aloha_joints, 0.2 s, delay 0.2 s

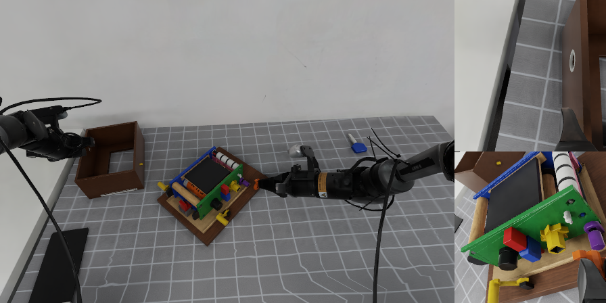R joints 16 121 -49 -64 -53 67, 362 -40 73, 32 84 -43, 54 -54 -65, 9. L joints 19 113 -74 -6 26 10, 452 452 106, 49 10 -87, 20 -98 1, 25. Camera 11 38 597, 66 2 -75, 0 -100 -3
[0.337, 1.973, -1.284, -0.104, 0.457, 0.168, 0.25, 0.272, 2.105, -0.858, -1.117, -0.929, 1.173, 0.09]

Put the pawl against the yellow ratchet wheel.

[0.337, 1.973, -1.284, -0.104, 0.457, 0.168, 0.24, 0.303, 2.144, -0.915, -1.090, -0.996, 1.228, 0.00]
